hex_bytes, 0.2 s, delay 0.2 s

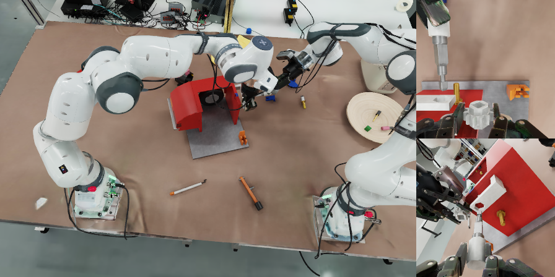R 286 938 708, -76 34 -56, -17 71 68, 24. L 176 929 625, -2 100 0, 23 0 -97, 39. Camera 1110, 1 90 44, 100 -1 0

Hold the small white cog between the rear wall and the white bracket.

80080080080A7FA80CFEF7C77D58128087E27FAFF9
